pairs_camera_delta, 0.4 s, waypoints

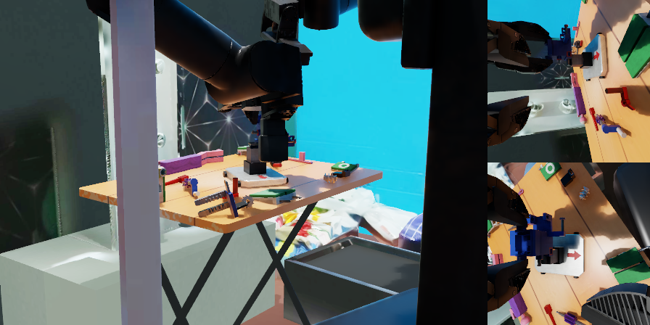R 53 -93 1376, -8 90 43, -94 7 -33, 53. L 3 -110 1231, -25 9 96, -97 1 -25, 50. Camera 311, 0 -98 -20

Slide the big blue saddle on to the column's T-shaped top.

R: position x=-3 y=+1 z=-1 grip=-41 | L: position x=+0 y=+0 z=+0 grip=+1
